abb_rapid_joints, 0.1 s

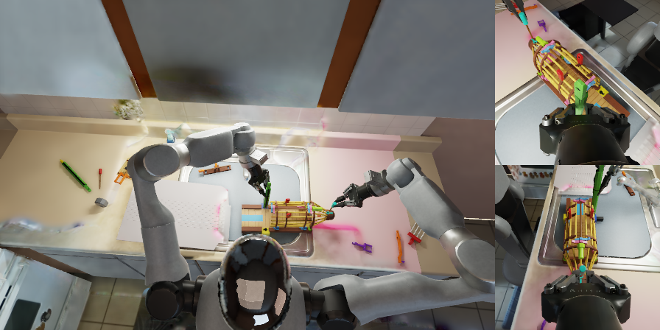R joints -90 -31 38 97 58 6 -70, 388 -313 177, -2 53 -85, 100 6 1, 13. L joints 126 75 -74 -81 -69 -7 65, 422 -45 154, -31 -39 -87, -77 64 -1, 19. Camera -95 11 1228, 52 3 -85, 6 -100 1
T_ROB_R: MoveAbsJ [-90.5,-30.7,38.4,96.6,58.2,6.1,-69.7], vmax, fine, tool0;
T_ROB_R: g_MoveTo 12.5;
T_ROB_L: MoveAbsJ [125.6,74.6,-73.5,-81.3,-69.4,-7.2,65.0], vmax, fine, tool0;
T_ROB_L: g_MoveTo 18.8;

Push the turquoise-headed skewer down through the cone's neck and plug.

T_ROB_R: MoveAbsJ [-91.1,-30.6,38.3,96.7,57.9,6.6,-69.1], vmax, fine, tool0;
T_ROB_R: g_MoveTo 0.0;
T_ROB_L: g_MoveTo 0.0;
